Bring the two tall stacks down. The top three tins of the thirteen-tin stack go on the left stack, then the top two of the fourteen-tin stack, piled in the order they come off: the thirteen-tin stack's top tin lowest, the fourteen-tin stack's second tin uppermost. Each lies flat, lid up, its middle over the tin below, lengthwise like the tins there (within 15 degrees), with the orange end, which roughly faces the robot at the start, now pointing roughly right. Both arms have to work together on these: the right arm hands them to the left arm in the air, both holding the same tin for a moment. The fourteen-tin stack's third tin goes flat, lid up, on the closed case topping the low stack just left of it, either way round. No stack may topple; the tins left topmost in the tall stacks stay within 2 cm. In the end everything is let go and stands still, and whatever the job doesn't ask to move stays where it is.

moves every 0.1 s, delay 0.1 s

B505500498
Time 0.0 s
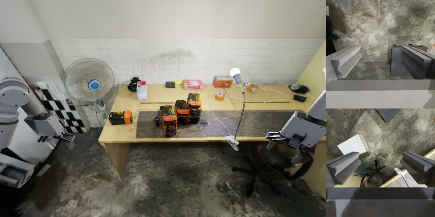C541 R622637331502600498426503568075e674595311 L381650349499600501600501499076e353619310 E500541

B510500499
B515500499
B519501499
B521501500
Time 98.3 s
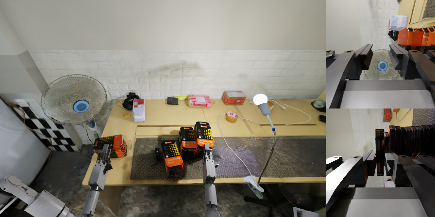C541 R564682375516508598497600493015e612647256 L421675368497499600504600501033e366631298 E500541

R501500500500500500486 L505497500500502500500
R500500500500500500486 L505497500
R499489495501500499490 L514492501500506501500
R498478489503500499490 L523486501500510501500
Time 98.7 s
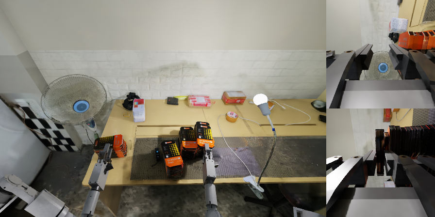C541 R564680375516507598497600493015e613647256 L425673368502499600504600501033e365629300 E500541

R485471491503494500490 L533479503500514500500
R473469496502488500490 L541475503500518500500
R466468499502484500490 L544472503501519501500
R463469500502483500490 L543473502501518501500
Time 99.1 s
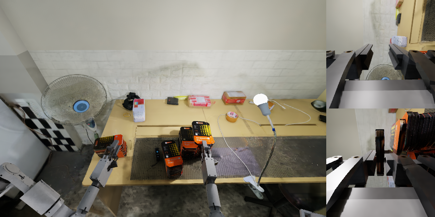C541 R554667372502504600498600496015e619646255 L441664369526499596503600500033e362622308 E500541

R462470499502482500490 L544473502500518501500
R462470498502482500490 L544472502500518501500
R463470495501482500490 L544472503500519501500
R463469493501483500490 L543472502501519501500
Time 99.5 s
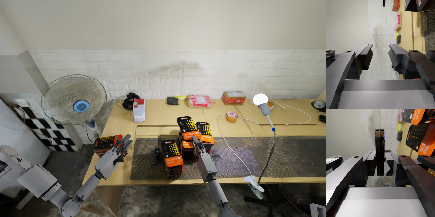C541 R538656370475502597499600497015e629645260 L460653369552500586502600499033e359611319 E500541

R463469491502483500490 L543472502501518501500
R463469489502482500490e519493522 L544472502500518501500
R468472488501484500490 L539475502500516500500
R473476489501486500490 L534477502501515500500
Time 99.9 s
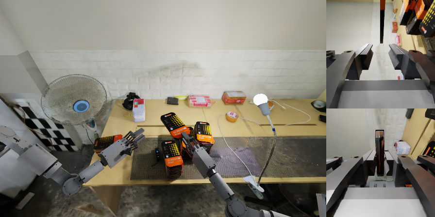C541 R522644366452501588500600499015e636642266 L478642370572500570501600499033e358598329 E500541

R480482491501489500490 L525483501501511501500
R486487493501493500490 L518487502501507501500
R493494496500497500490 L509493501500504500500
R499498499 L502499500
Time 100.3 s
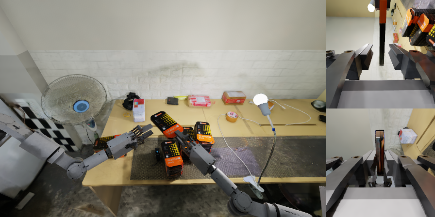C541 R516638363442500582500600500015e639641270 L486637370580500560500600499033e359591334 E500541

hold
hold
hold
L505501501
L509503502
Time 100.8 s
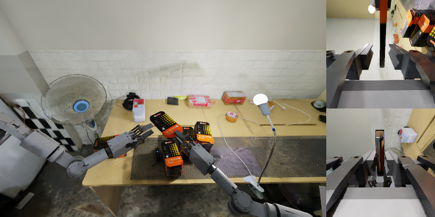C541 R516638363442500582500600500015e639641270 L486637370580500560500600500033e360590334 E500541

L511504503499500499500
L511504503
L510502504
L510500506
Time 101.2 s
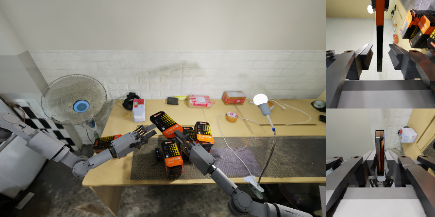C541 R516638363442500582500600500015e639641270 L490639371580500560501600498033e363591335 E500541

L510500507
L510499507
L507500506
L505500504
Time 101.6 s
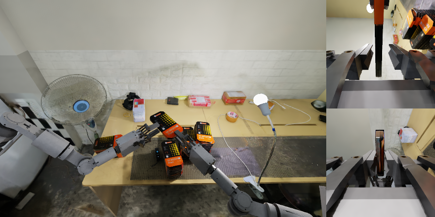C541 R516638363442500582500600500015e639641270 L494639374580500560501600498033e366592336 E500541

L503500502499500500467
L501500501499500500467
L500499500500500500478
L500500500500500499486
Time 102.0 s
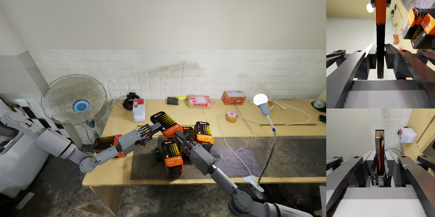C541 R516639363442500582500600499015e639641270 L495638375580500560500600499014e367591336 E500541

L500500500500500499486
L500500500499500500486
hold
hold
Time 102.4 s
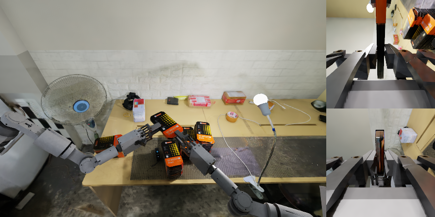C541 R516639363442500582500600499015e639641270 L495638375580501560500600499014e367591336 E500541

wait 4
R500499500500500500520
R500500500500500500520
R502500497500500500518
R504500495500500500505
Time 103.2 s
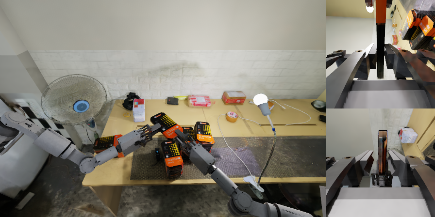C541 R516638362442500582500600501033e640641270 L495640375580502560501600496014e366591336 E500541

R509492488 L497491498
R512484483 L494483495
R515481479 L490479494
R518480477 L489478493
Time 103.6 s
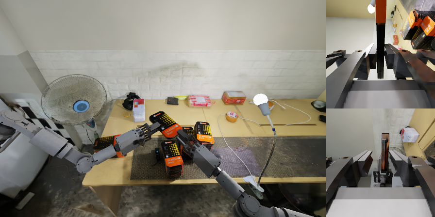C541 R520631356442499581500600502033e643640266 L493634373580501560500600497014e364589336 E500541

R511489486 L493487496
R503498496 L498496500
R501501500
hold
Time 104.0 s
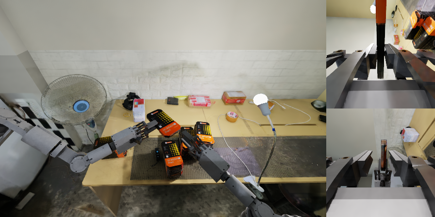C541 R523628352442499581500600501033e647639263 L491631372580501560501600497014e361588335 E500541

L496503504500497499490e501505498
L487512517499491497490e504516494
L472526531498483496490e506530487
L454540539497476495490e508542479
L435552538496470494490e509551470
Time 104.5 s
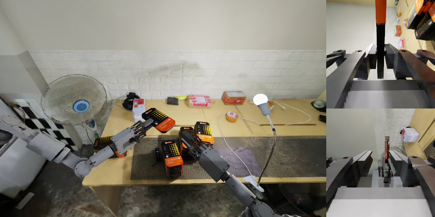C541 R523628352442499581500600501033e647639263 L479640384564498577507600496014e363599330 E500541

L416561528497465495490e509555462
L402566511497463498490e509555455
L394565492498463501490e507550450
L395558475499465503490e507544449
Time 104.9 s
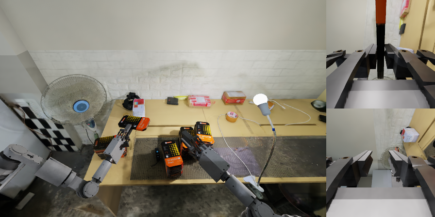C541 R523628352442499581500600501033e646639263 L439665391515499599512599499014e367619314 E500541

L407547463499470505490e505535453
L428533463499477505490e503524462
L457518474500487504490e502514477
L484507489500495502490e501505491
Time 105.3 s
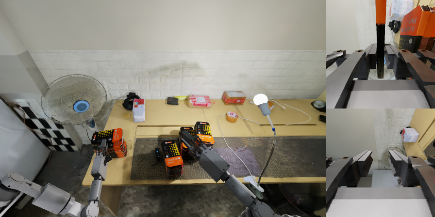C541 R523628352442499581500600501033e646639263 L408680378482500598505600501014e369631299 E500541

L498501498
hold
hold
hold
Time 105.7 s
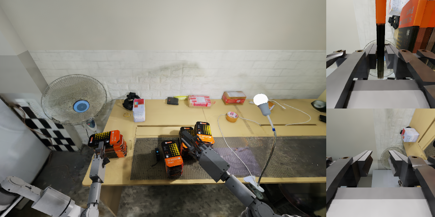C541 R523628352442499581500600501033e645640263 L408681377481500598505600501014e369632297 E500541

hold
R506501514500503500500e495502502
R523503549499513499500e481507507
R547510587495525497500e462512514
R569521607489533497500e447514520
R581539602482536498500e437511522
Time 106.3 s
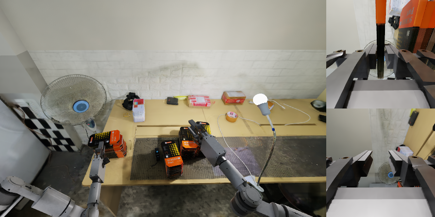C541 R542634384471508595504600493033e632642268 L408681377481500598505600501014e369632297 E500541

R579560580475533500500e433507523
R561577548469527503500e435501521
R537581519467519505500e441497518
R512569499472511505500e453495514
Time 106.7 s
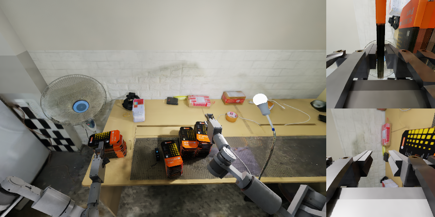C541 R569664408510548587494588452033e609644276 L408681377481500598505600501014e369632297 E500541

R499543493482505504500e472496508
R496516496493501502500e489498503
R499502499
hold
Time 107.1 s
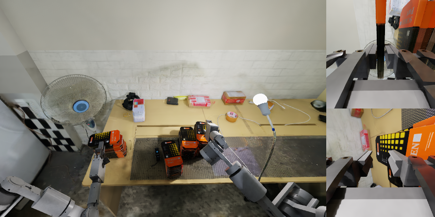C541 R569675406511561578489579440033e599643279 L408681377481500598505600501014e369632297 E500541

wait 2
R500501501 L500505500
R500503501 L500511500
R500504501 L501513500500501500490
R499504501e489500492 L502513500
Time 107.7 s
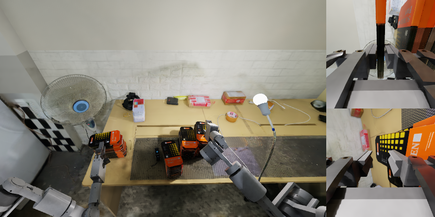C541 R569676406511561578489579440033e599643278 L408684378481499598505600501014e371633296 E500541

R500504501e487500491 L501513500
R498505500 L501513499
R499505501 L501513499500501500490
R500504501 L501513500
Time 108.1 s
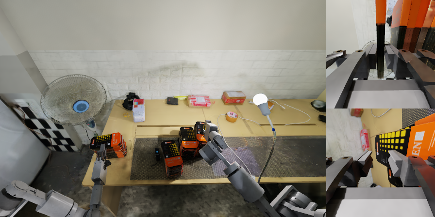C541 R569677407511561578489579440033e596643277 L408689378482499598505600502014e374634294 E500541

R500504501 L501513500
R500504501 L502513500500501500490
R500504501e493499496 L501510500
R500504501e492499495 L500507500
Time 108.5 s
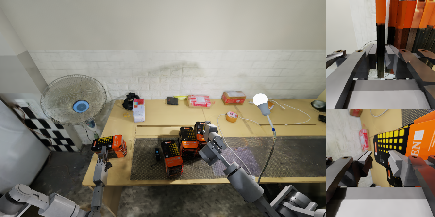C541 R569678408511561579489579440033e596643276 L409694378483499599505600502014e377636292 E500541

R498506496 L500504499500500500521
R498507491 L501501499500500500521
R499505491 L500500500500500500519
R499501493 L500500500500500500505
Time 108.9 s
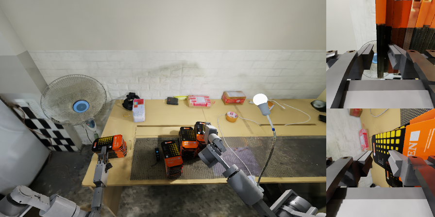C541 R569680406511560579489580441033e595644273 L409695378483499599505600502033e378636291 E500541

R499501493
R499501492
R499500492 L501500495
R499500492 L502499489
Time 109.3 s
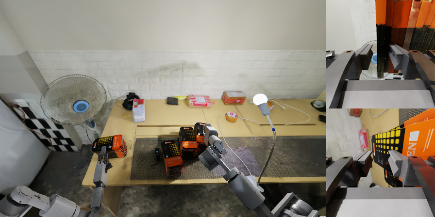C541 R568679403511560579489580441033e595644271 L409695377483499598505600502033e378637291 E500541

R499500493 L502499487
R499500493 L502499487
R499501492 L502498487
R499501492 L503497487
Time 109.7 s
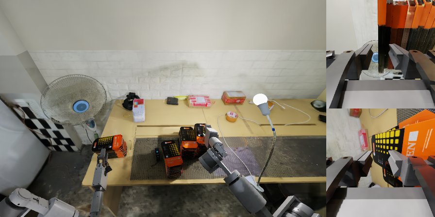C541 R568679400511560579489580441033e595644269 L410694372483499598505600502033e377637289 E500541

R499501494 L502492493
R499500495 L501487498
R500500494e506501499 L501486501
R500501493e507501499 L500491507
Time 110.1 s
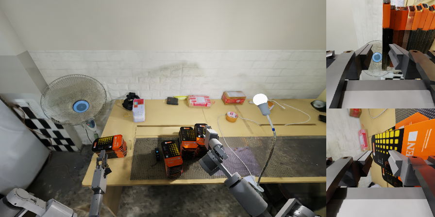C541 R567679398511560579489580441033e595645267 L411691369483500599505600501033e376637290 E500541

R500501493 L498497511
R499500493 L497499512
R499500493 L497499513
R500501493 L498500513
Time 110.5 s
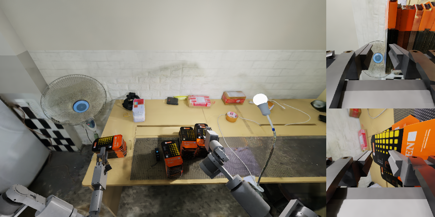C541 R567679396511560579489580441033e596645265 L410689374483499599505600502033e375635292 E500541

R499501492 L498500512
R499500492 L498499512
R499500493e506501498 L498499513
R499501493e507501499 L498499510
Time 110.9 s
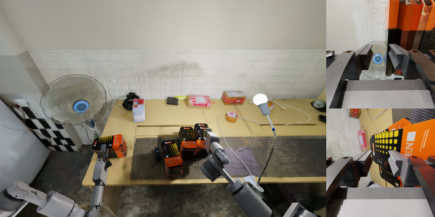C541 R566679393511560579489580441033e597645263 L409689379483499599505600502033e374634294 E500541

R499501492 L499500506
R497489477 L502488489
R494477461 L505476474
R493473455 L504472469
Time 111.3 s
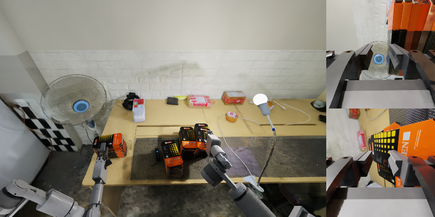C541 R565675383511561579489579440033e598646258 L410684376483499599505600502033e372633295 E500541

R493474456e504500479 L504472469
R496486474e506501493 L502484482
R500496493 L500496495
hold
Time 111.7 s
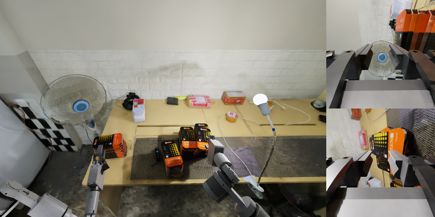C541 R563668372511561578489579440033e599646251 L411677368483499599505600502033e368633294 E500541

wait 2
R500505498505500500500
R500509495511501499500
R500512493513500496500
R500511493513499496500e527500490
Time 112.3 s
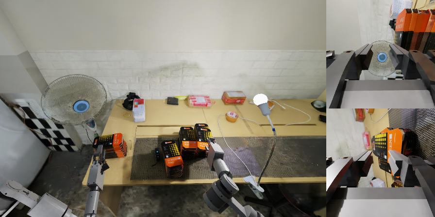C541 R563671370513550585488586451033e604646247 L411677368483499599505600502033e368633294 E500541

R501511493512500496500e526500496
R501511494512500496500
R500510494513499496500
R500510494513500496500
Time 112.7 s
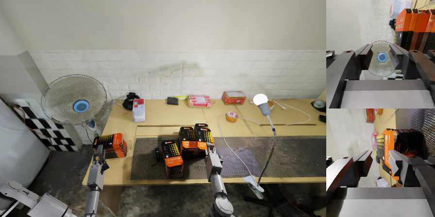C541 R564676368515533593491594468033e612646245 L411677368483499599505600502033e368633294 E500541

R500510494513500496500
R500510494513500496500
R499509494513500496500
R499509494513500496500
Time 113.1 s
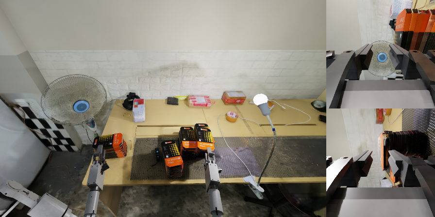C541 R565682364517515597496599486033e614646247 L411677368483499599505600502033e368633294 E500541

R499509500507500497500
R500509507
R501506511
R502504512
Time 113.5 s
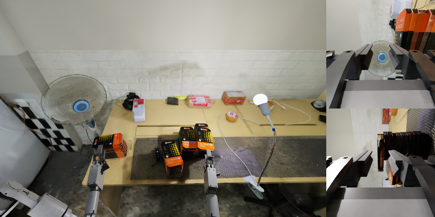C541 R565685366517508598498600492033e612647251 L411677368483499599505600502033e368633294 E500541

R502502513
R502501513
R502500510
R501500508
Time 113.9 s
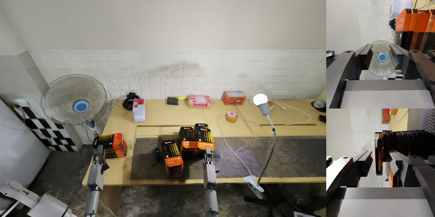C541 R565686370517508598498600492033e611647254 L411677368483499599505600502033e368633294 E500541

R500500504500500500467
R500500501500500500467
R500500501500500500479
R500500500500499500485
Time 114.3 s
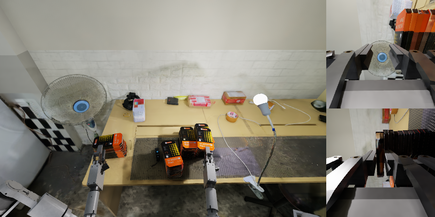C541 R566685372517508598497600493016e611647255 L411677368483499599505600502033e368633294 E500541

R500500500500499500486
R501500500500500500486
R499489494501500500490
R497479488503500499490
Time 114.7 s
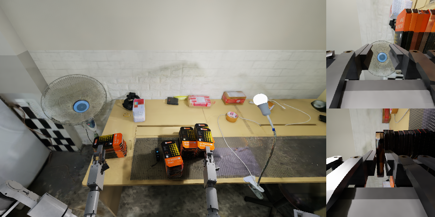C541 R565684372517507598498600493015e612647254 L411677368483499599505600502033e368633294 E500541

R485473496504496501490
R473471505503492502490
R471475510502490502490
R472478513501490502490
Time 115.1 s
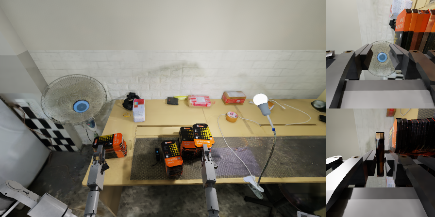C541 R557674371508504600497600496015e614647254 L411677368483499599505600502033e368633294 E500541

R479484510501493501490
R485488507501495501490
R493493503
R498497501
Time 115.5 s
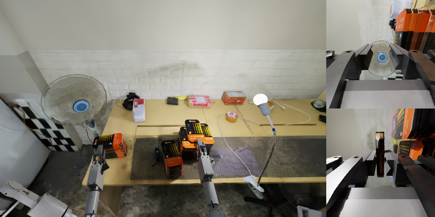C541 R550669375499504600496600496015e616647257 L411677368483499599505600502033e368633294 E500541

hold
hold
R498504500
R496509500
R496511501
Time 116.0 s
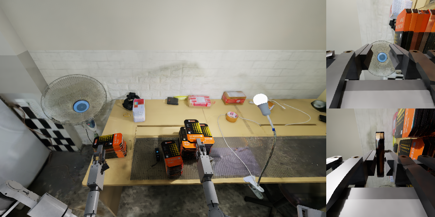C541 R550671375499504600497600496015e616647258 L411677368483499599505600502033e368633294 E500541

R495511501
R494510501
R494510501
R494510501
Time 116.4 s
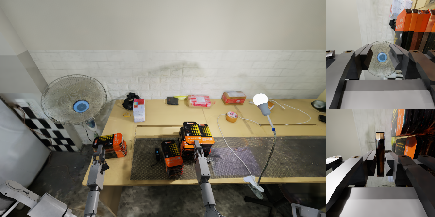C541 R547676375499504600496600496015e612647259 L411677368483499599505600502033e368633294 E500541

R495511501
R495511501
R494510501
R494510501
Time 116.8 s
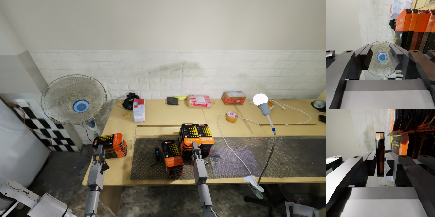C541 R545681376500504600496600496015e609647261 L411677368483499599505600502033e368633294 E500541

R494510501
R497511500
R499511500
R500511500
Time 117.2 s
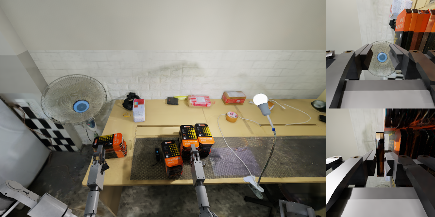C541 R544686376500504600496600496015e605647262 L411677368483499599505600502033e368633294 E500541

R499510500
R499510500
R500511500
R500511500
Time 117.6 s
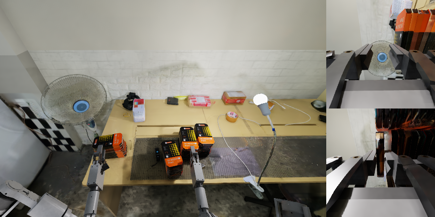C541 R544691376500504600496600496015e602647263 L411677368483499599505600502033e368633294 E500541

R499510500
R499508500
R499506500e490499497
R499503500500501500520e493499497
